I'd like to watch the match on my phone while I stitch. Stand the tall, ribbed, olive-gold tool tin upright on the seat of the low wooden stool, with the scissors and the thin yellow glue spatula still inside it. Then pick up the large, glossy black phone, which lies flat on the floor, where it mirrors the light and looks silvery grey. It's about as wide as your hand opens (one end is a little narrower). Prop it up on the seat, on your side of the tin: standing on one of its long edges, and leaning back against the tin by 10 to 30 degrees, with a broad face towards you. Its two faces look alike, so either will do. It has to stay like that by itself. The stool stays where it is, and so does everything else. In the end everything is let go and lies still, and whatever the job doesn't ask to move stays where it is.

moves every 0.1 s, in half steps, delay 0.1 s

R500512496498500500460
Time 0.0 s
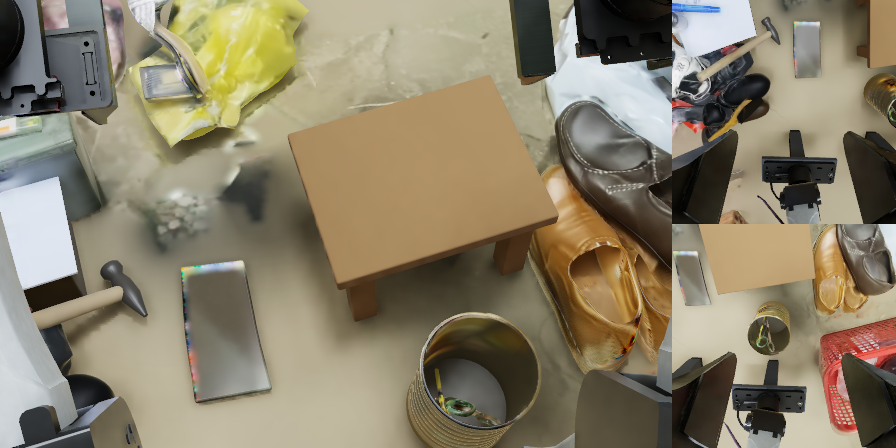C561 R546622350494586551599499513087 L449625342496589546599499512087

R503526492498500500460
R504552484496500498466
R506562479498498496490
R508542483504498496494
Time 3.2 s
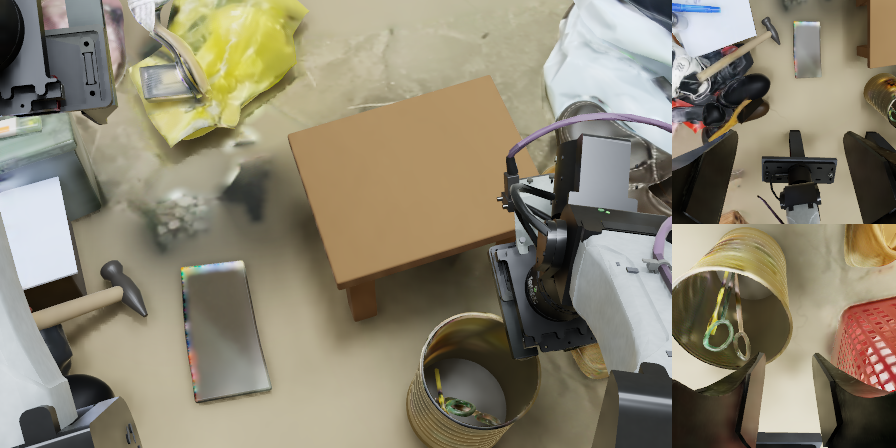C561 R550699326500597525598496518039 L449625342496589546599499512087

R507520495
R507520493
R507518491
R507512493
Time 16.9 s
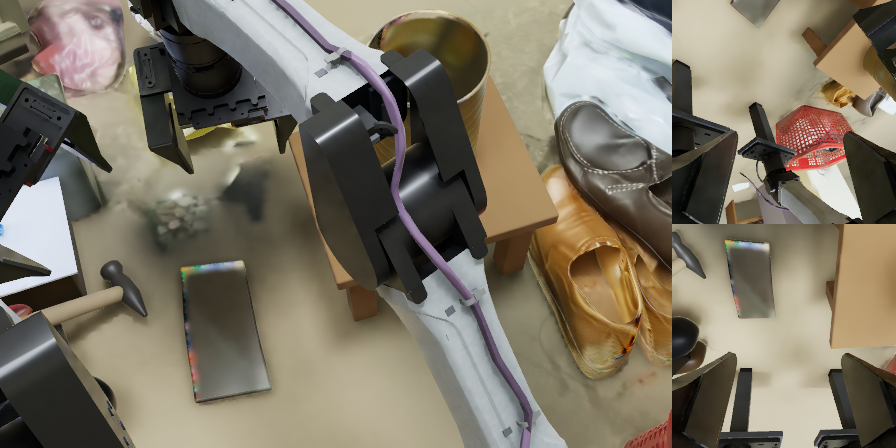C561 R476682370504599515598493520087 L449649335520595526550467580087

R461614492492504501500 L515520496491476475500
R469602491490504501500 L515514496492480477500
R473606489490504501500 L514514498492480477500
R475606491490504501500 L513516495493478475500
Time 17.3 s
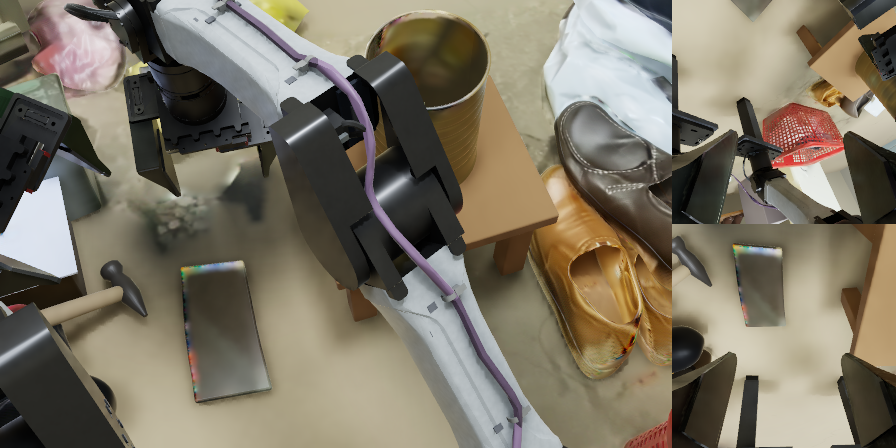C561 R471693370504599512598494520087 L450651335523594525541467585087

R475618491490504501500 L513520495491474473500
R481602488490504499500 L513516495492480477500
R483606486490502499500 L514514498492480477500
R487606487492502501500 L516514498493478475500
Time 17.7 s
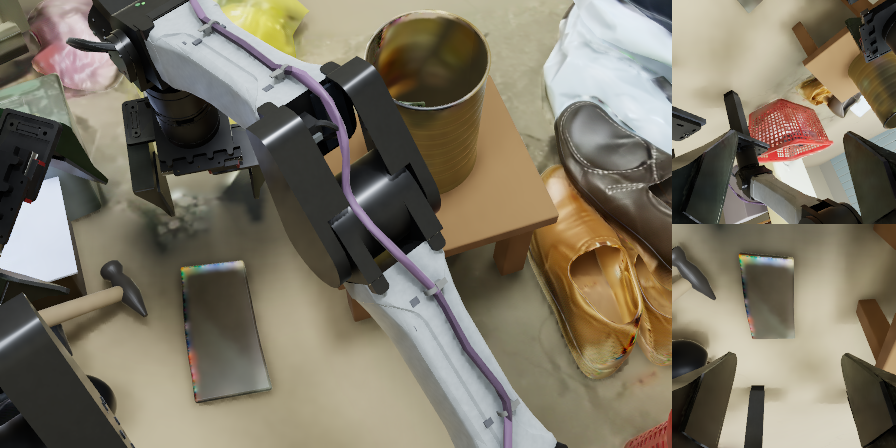C561 R468705370503600509598495519087 L450654334527593525531467589087

R487620487490502501500 L515518496491474473500
R494606485490502499500 L515514496493478475500
R494610485490504499500 L514510498492480477500
R491610487490504501500 L514510498494482477500
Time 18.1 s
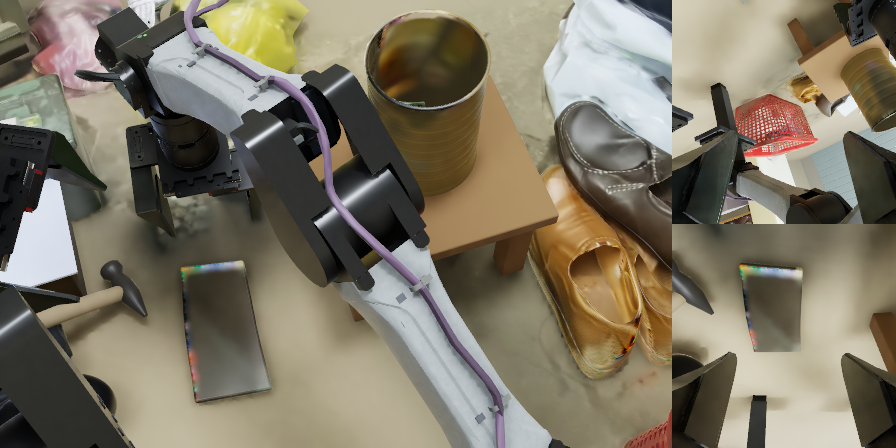C561 R467717369503600506598496519087 L450657333531592525520468593087

R489614489490502501500 L515512496492480477500
R491600487492502501500 L515510496492484477500
R491586491494502503500 L514506498494486479500
R488570497496502504500 L514502498496488481500
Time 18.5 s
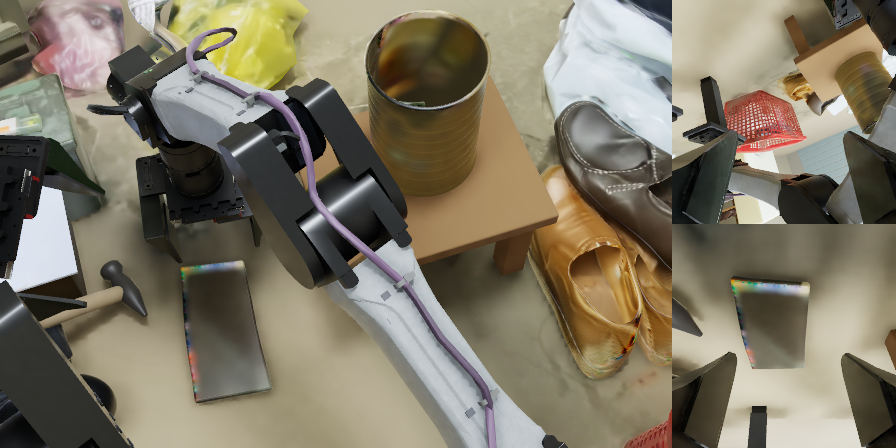C561 R467730368504600502598496519087 L450659333534591525513469594087

R488566497 L515502496496490483500
R490568495 L515500496496490483500
R495562489494502501500 L514500498496492485500
R495552491 L515500496496492485500
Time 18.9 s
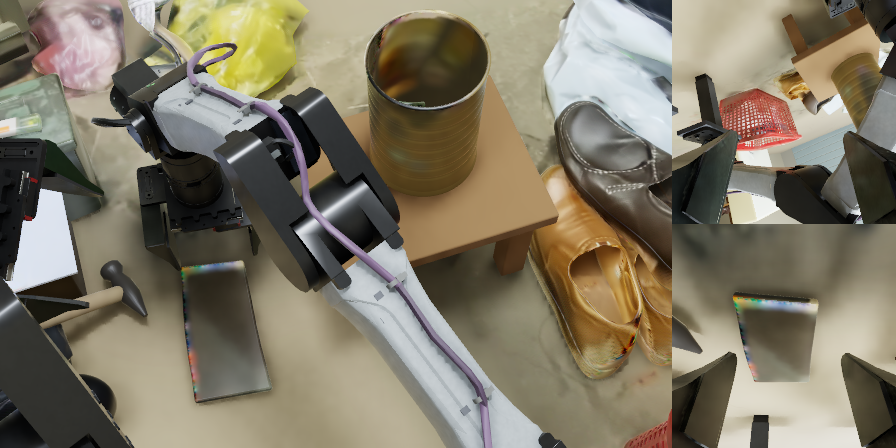C561 R466735368503600501598497519087 L450660333535590526510469594087

R495548491 L515498496496492485500
R497546492 L517498496496494485500
R497548492 L515498496498494486500
R497552492 L515498496497496488500
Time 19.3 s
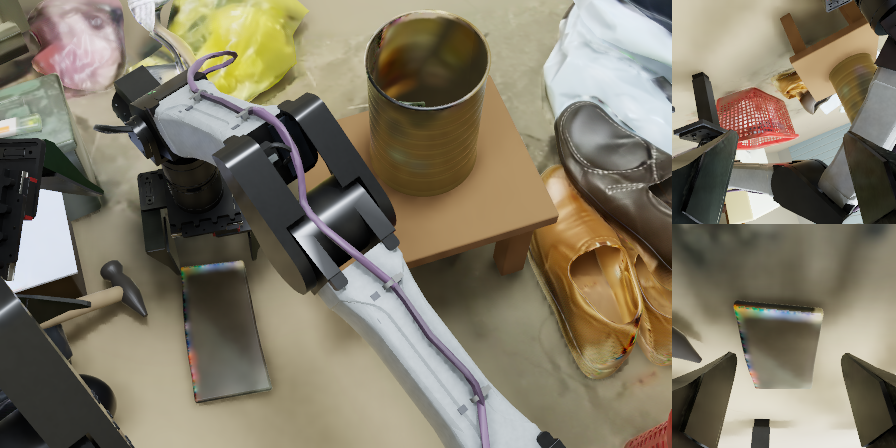C561 R465738368502600501598498519087 L450660333536589527508469595087

R499548490 L511498495495496489500
R499542490 L509498495497498494500
R499534490 L507498495
R499532490 L505498494
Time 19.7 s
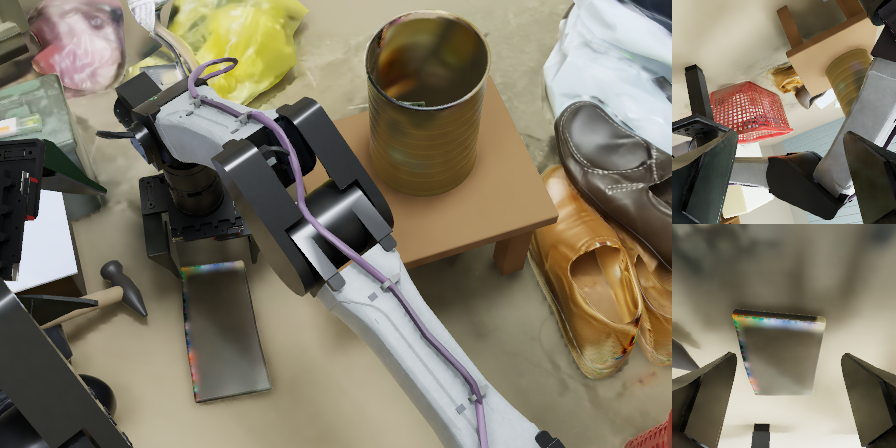C561 R465740369502600501598498519087 L451660333539588527505469595087

R499532490 L505498494
R499532490 L502498496
R499528490
R499518492
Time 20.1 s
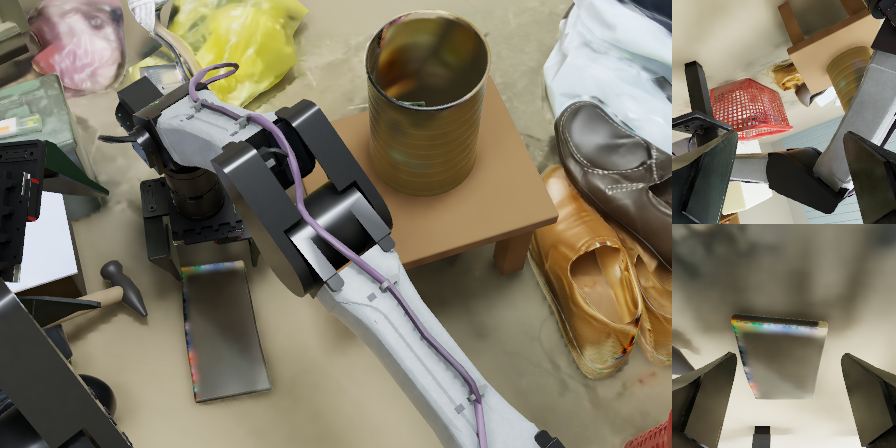C561 R465743368502600499598498519087 L452660333540588526505470595087

R496506496
hold
hold
hold
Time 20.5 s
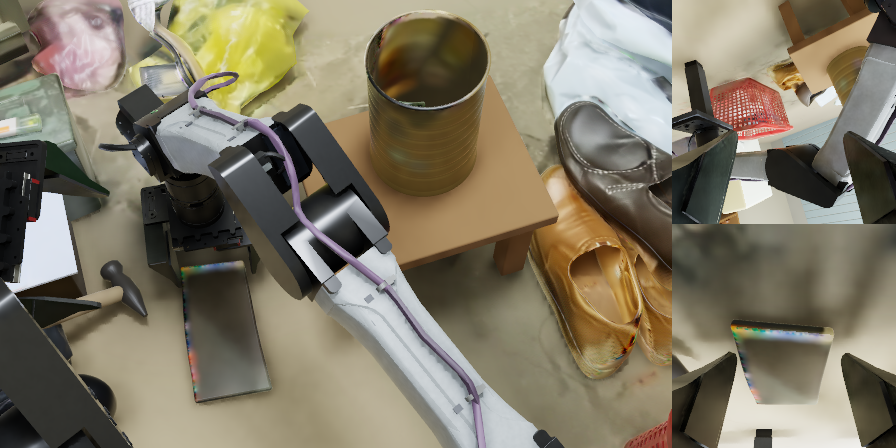C561 R464744367501600500598499518087 L452660333540588526505470595087

R504498498
R504498498
R504498498
R504498498
R504498498
R504498498
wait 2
R502496502
R500496502
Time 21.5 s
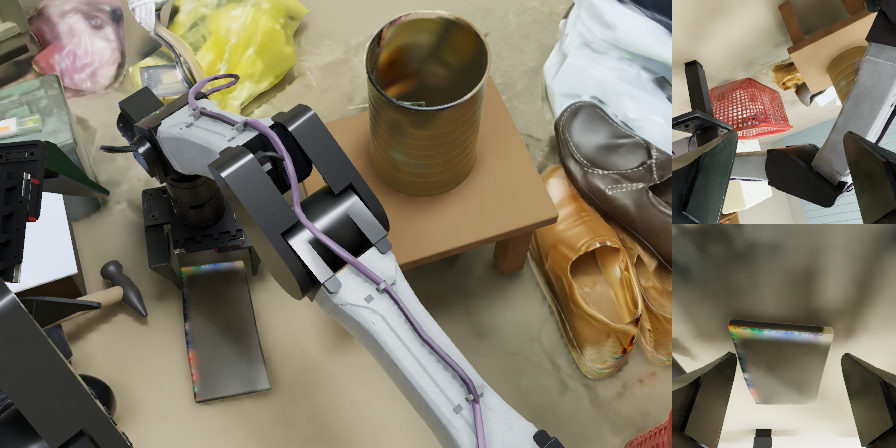C561 R465745367502600499598498518087 L452660333540588526505470595087

R500496502
R493496505502502502500
R487498509504504504500
R487498509
R487502509
R489506507
R489512505
R491516505
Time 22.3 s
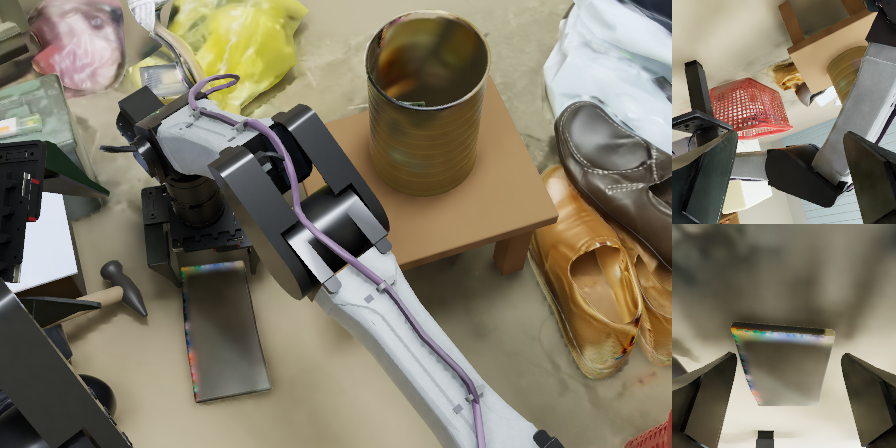C561 R464745367501600500598499517087 L452660333540588526505470595087

R492520503
R494524501
R494524501
R496522500
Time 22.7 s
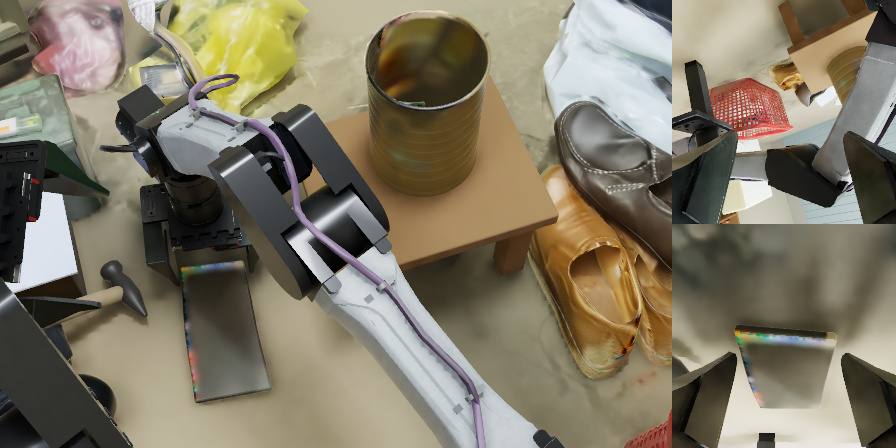C561 R464745368500600501598500517087 L452659333540588526505470595087

R496522500
R496520500
R496520500
R496520500
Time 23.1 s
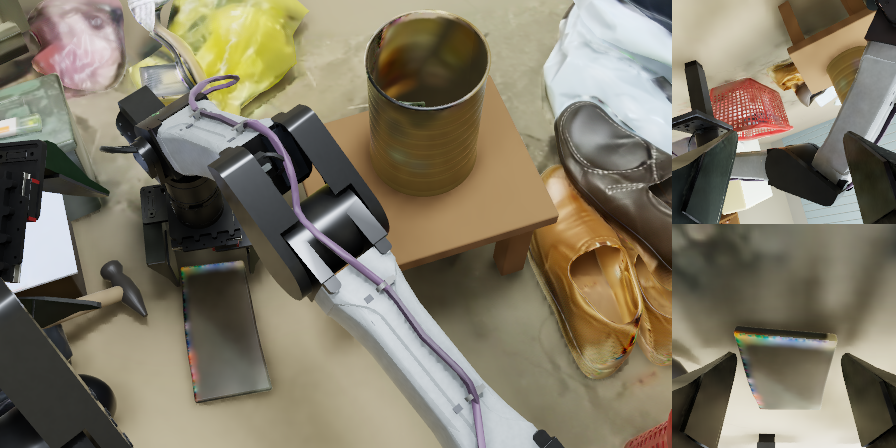C561 R464746368500600501599500517087 L452659333540588526505470595087

R496516500
R494508501
R494500503
R493496505
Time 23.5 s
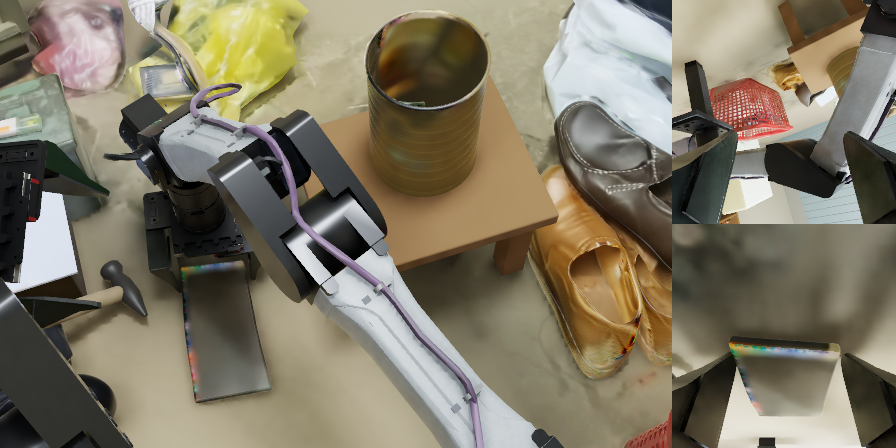C561 R464748368500600500599500517087 L452659333540588526505470595087

R496498502
hold
hold
hold
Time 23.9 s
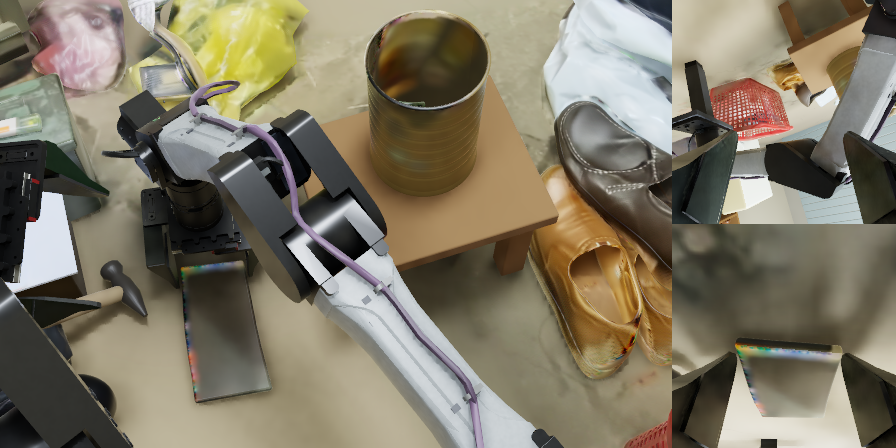C561 R463748368500600501599500516087 L452659333540588526505470595087

hold
R502500498500498500460 L500500500500500500473
R502500498500498500460 L500502500500500500473
R502500498500498500460 L500500500500500500483
R502500498500500500460
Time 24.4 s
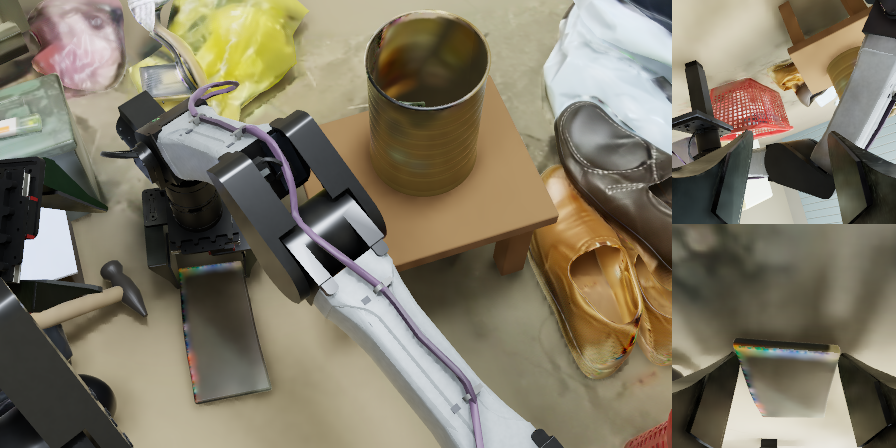C561 R463748368499600501599500517082 L452660333540588526505470595061

R502500498500500500460
hold
R502494496
R502488496
R505468488502504502490
R508450481504508504490
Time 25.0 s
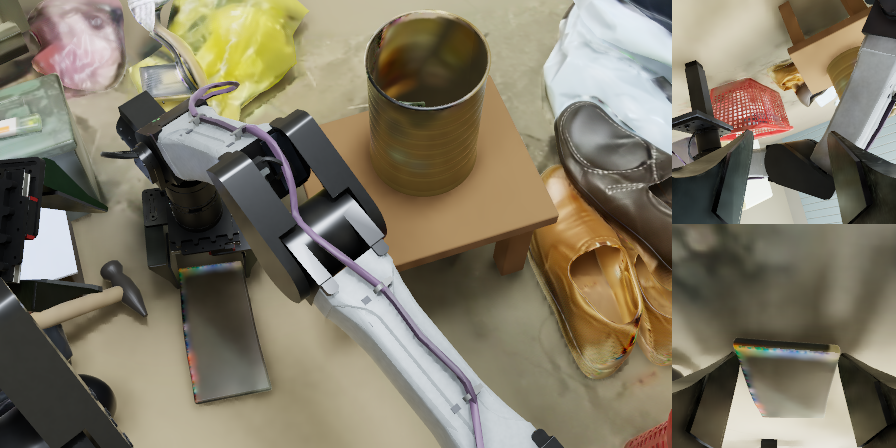C561 R463748368499600501599501517082 L452660333540588526505470595061

R509422471509516511490 L502504498496498498500
R501396474514522518490 L502508496494496495500
R484390496520520520490 L504508496493496493500
R466376515529524529490 L509514493487494489500
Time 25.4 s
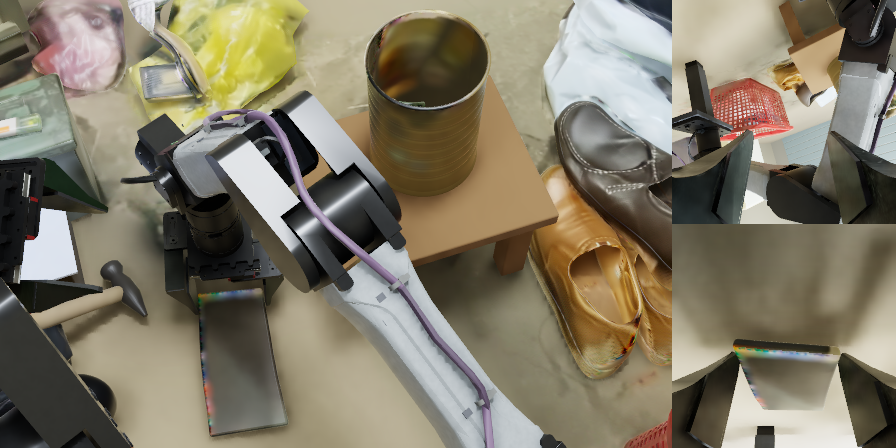C561 R470743356501600499600500510082 L452660332540588525505470595061

R464376512533528534490 L511520491482490484500
R478388498527528529490 L513524489478488480500
R481388494525528529490 L518530486473484473500
R476388495527530531490 L520536484467482468500
